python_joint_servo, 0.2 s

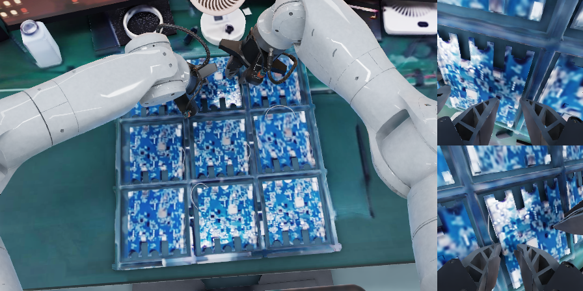R joints -30 -73 30 -51 -30 -50 66, 539 -47 36, 1 38 -93, 27 89 37, 21. L joints 13 -58 12 -84 37 -11 -47, 530 51 33, 40 -20 -89, -15 95 -28, 26. Camera 88 24 805, 35 -2 -94, -7 -100 0
right.servo_j([-0.519, -1.275, 0.515, -0.896, -0.531, -0.864, 1.155])
right.gripper.move(0.021)
left.servo_j([0.223, -1.021, 0.210, -1.459, 0.646, -0.187, -0.820])
left.gripper.move(0.026)

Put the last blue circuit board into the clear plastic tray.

right.servo_j([-0.498, -1.283, 0.454, -0.879, -0.496, -0.866, 1.101])
right.gripper.move(0.019)
left.servo_j([0.233, -1.033, 0.207, -1.460, 0.647, -0.189, -0.792])
left.gripper.move(0.022)
